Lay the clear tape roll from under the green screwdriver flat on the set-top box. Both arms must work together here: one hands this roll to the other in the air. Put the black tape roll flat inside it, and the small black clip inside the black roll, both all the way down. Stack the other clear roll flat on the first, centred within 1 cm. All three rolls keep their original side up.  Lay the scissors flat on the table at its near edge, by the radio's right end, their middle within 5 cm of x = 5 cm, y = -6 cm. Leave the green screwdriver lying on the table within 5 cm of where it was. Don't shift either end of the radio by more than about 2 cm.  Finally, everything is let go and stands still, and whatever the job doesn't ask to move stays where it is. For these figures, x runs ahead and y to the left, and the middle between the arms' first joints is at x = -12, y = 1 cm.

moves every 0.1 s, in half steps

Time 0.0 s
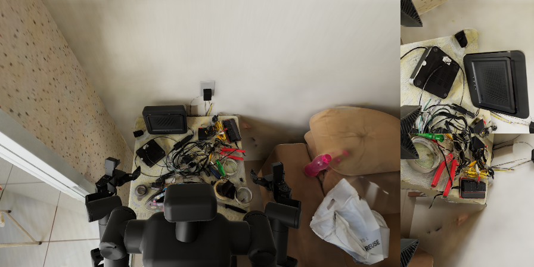C561 R575790362482560578597499523108e567776239 L413789367526558577595498469108e413779247

R483516509498500500460
R467530516496500500460
R451538521496498500460
R450540525496500500460
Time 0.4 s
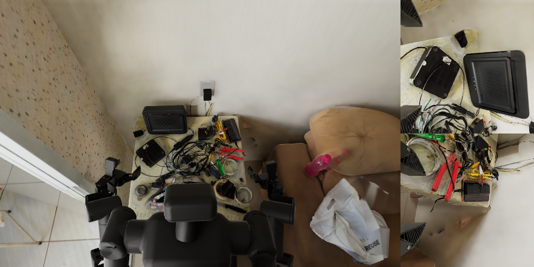C561 R570796365483562577598499522067e566777241 L413789367526558577595498469108e413779247

R446542526494500500464
R446540526494498500475e504508524
R465522516498498500487e511500511
R475520512498498500500
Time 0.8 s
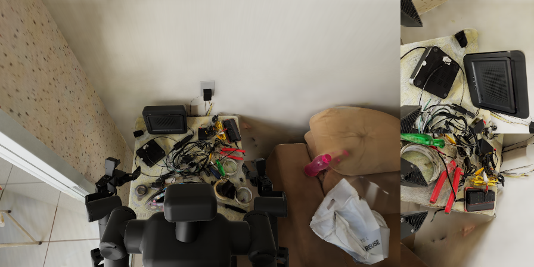C561 R561803369483565575598500522037e566779245 L413789367526558577595498469108e413779247

R473524514
R469524514496498500500
R479516509
R485510511
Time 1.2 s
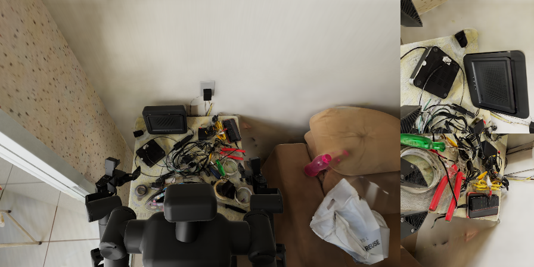C561 R557807371483566573597500523037e565779248 L413789367526558577595498469108e413779247

R487512509
R484510507e511498507
R486508507498500500500e515498509
R492508505
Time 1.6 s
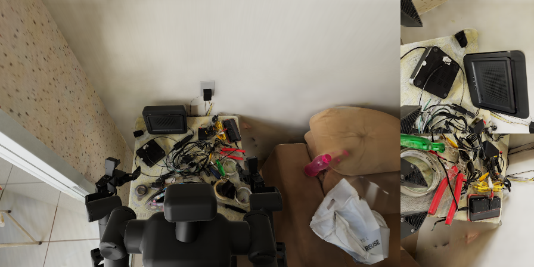C561 R555809373483567573597500522037e566780249 L413789367526558577595498469108e413779247

R488506507
R488508507
R490508507
R494504504e512498505
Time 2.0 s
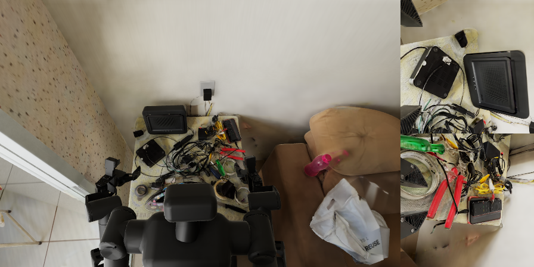C561 R553811373483567572597500523037e566780250 L413789367526558577595498469108e413779247

R496502502e514496505
hold
hold
hold
R500504502
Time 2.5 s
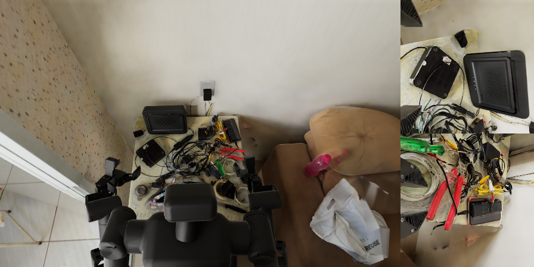C561 R552811374483567573597500523037e567779250 L413789367526558577595498469108e413779247

R500510502
R498512502
R496514500
R496514502
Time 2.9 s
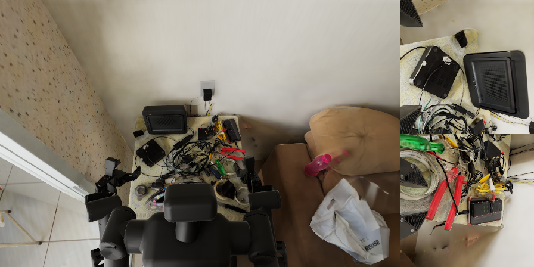C561 R552813375483566573597500523037e567779249 L413789367526558577595498469108e413779247

R498514500e516496501
R498514500e518494501
R500516500
R496516500
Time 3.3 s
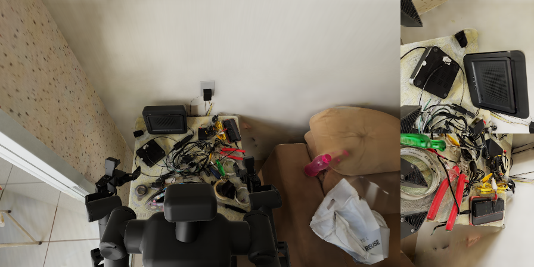C561 R552815375483566573597500522037e569779249 L413789367526558577595498469108e413779247

R494516500
R496514500
R496514500
R496514500e514496503
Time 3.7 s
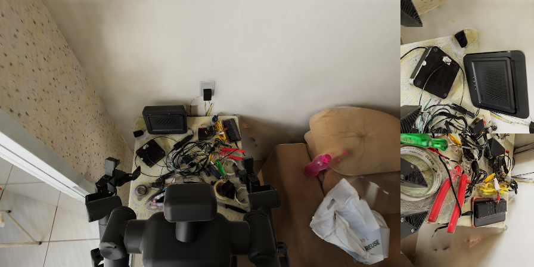C561 R552818376483566573597500523037e569779249 L413789367526558577595498469108e413779247

R496514500e516494503
R498516500
R496516500
R496516500
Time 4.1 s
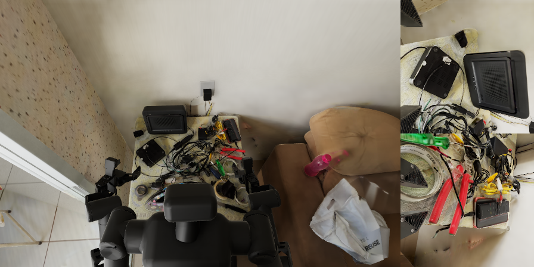C561 R551820376483566573597500523037e571778249 L413789367526558577595498469108e413779247

R498514500
R496514500
R496514500
R496514500e512496505
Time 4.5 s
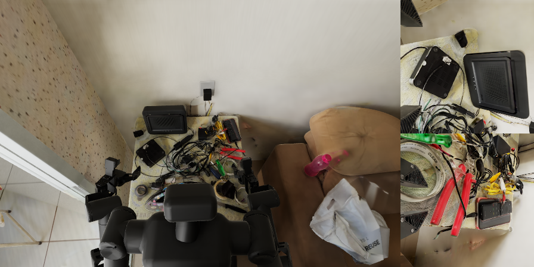C561 R551823377483566573597500522037e571778249 L413789367526558577595498469108e413779247

R498508500e512496505
R498504498
R498502500
hold
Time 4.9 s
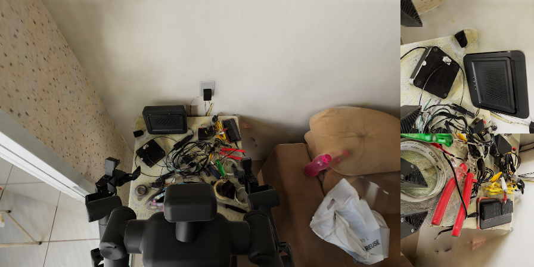C561 R551824377483567573597500522037e572777249 L413789367526558577595498469108e413779247

hold
hold
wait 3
R500500500500500500463 L516500503500506500460
R500500500500500500463 L532500506500512500460
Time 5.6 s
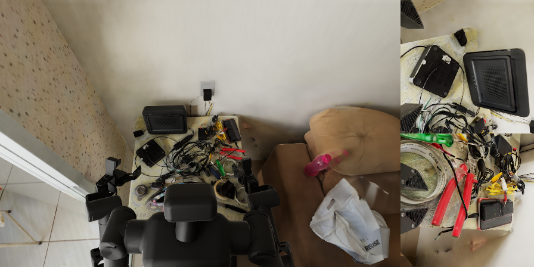C561 R551824377483567573597500523027e572777249 L413789367527558577595498468105e413778247

R500500500498500500474 L545500509500516500460
R500502498498502500491 L547502509500516502460
R508488503500502500491 L549502509500516502462
R516476505500500500491 L549502509498516500472
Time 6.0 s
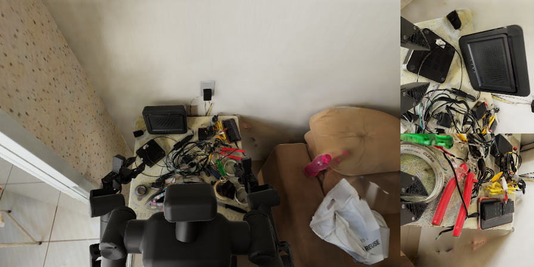C561 R551823377483567572597501522010e572778250 L424789369536558573590499457046e409778249

R513450507e515498517 L547502509498518500484e467494520
R503434508 L549500509500518500494e467492520
R483430513502494500491 L543502509500516502500
R469434518502488500491 L547502509500516502500
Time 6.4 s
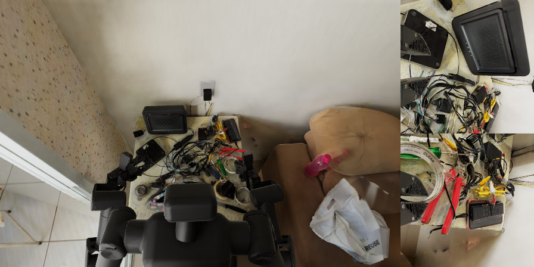C561 R550812377481568571597501525010e575778256 L433790370544559568584499446036e403777254

R453450523504480500491 L547500511500516502500
R442466526504474500491 L549500511500516500500
R433482522500472500491 L547502509500516500500
R433486524500470498492 L549502509498518502500
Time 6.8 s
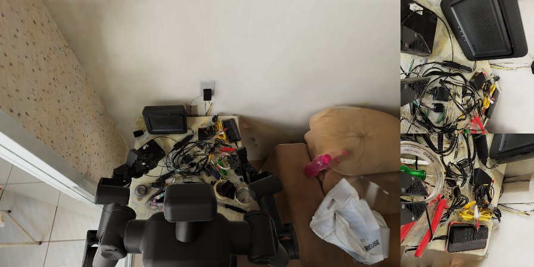C561 R537806382468567567590501543009e580776266 L443790372551559563578500437036e400777259

R433488524502470498492e538478560 L549500509498518502500
R433488524502470500492 L549500509500518500500
R435490522500470500492 L549502507500516500500
R433488522500470498492 L547502509500516500500
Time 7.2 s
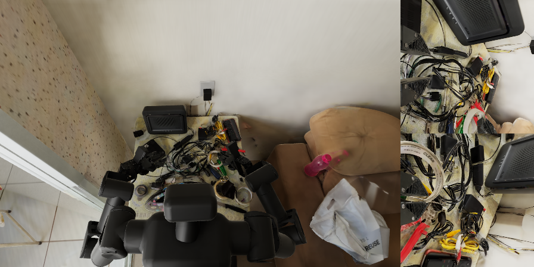C561 R523805386454567558579501562009e586772278 L453790374558559556570500428036e397777267

R433488524502470498492 L547500509500518500500
R434486526502470500492 L547500509498518502500
R435488524500472500492 L547500509498516502500
R435488524502472498492 L549500509500516502500
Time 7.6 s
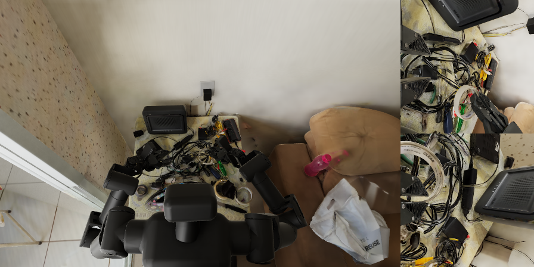C561 R509803390442567547564501577009e587767291 L462790376563560548561500421036e396776276

R433488524502470498492 L549502507500518500500
R433488524502470498492 L549502507500518500500
R436486526502472500492 L545502509500516502500
R431486525502472500492 L547500509500516502500
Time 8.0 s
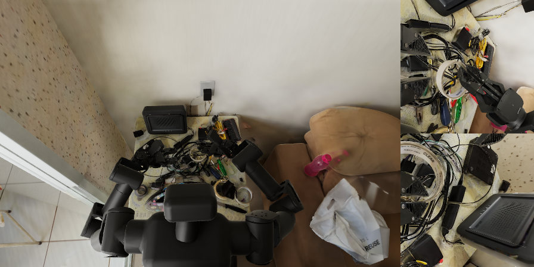C561 R496801394434567533546501589009e585763304 L472790377568561541551500414036e396775283

R461492519502484498492 L528500506500510500500
R465490516500484500492 L524500504498510500500
R461492515500482500492 L526502504498510500500
R459490517502484500492 L528500504500510502500
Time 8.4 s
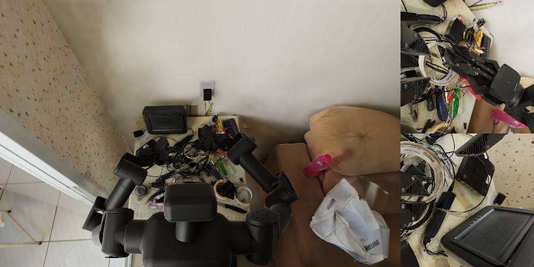C561 R488800397430567525534501594009e581759312 L477790378571561535545500411036e396774289

R473494510500490500492 L518500501500506500500
R479496509500492500492 L514500503500506500500
R478494507502490500492 L514502503
R478494507502492500492 L514500503500506500500
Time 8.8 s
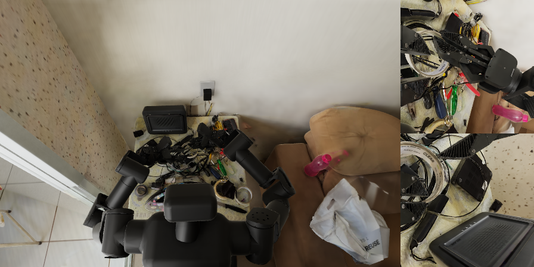C561 R483800398428567520527500596009e578758316 L480790379572561533541500409036e397773292

R482494507500494500492 L512500501
R484494505500494500492 L508500501
R486494505500494500492 L508502499500504500500
R486496505 L508502501
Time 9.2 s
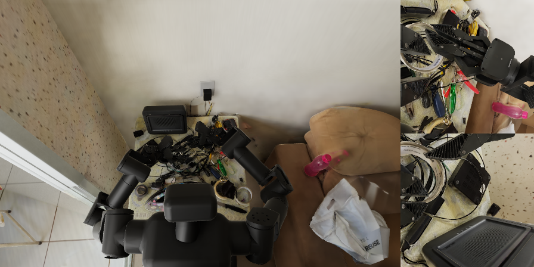C561 R481799399428567517523501597009e576756319 L482790379573561531539500408036e397773293

R486496507502496500492 L508502501
R488496505 L508500501498502502500
R494496502 L504500500
R496496500
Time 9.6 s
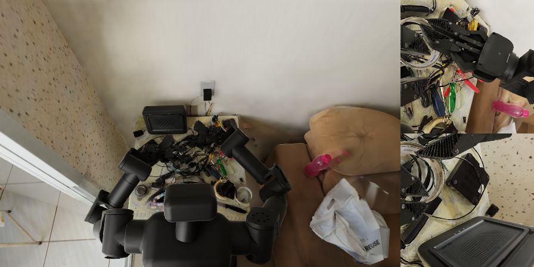C561 R479799400427567516522500598009e575756320 L483790379573562530538500408036e398773295

R498496500
hold
hold
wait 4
L502506502
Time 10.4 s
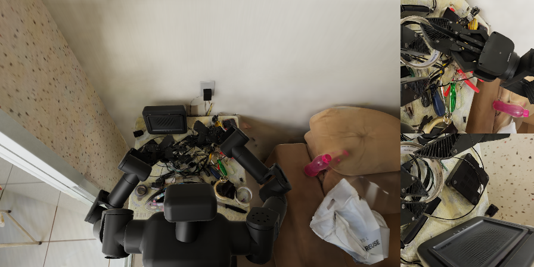C561 R479799400427567516522500598009e575756320 L483791379573562530538500407036e398773295

L504510504
L506510504
L506506502
L504506502
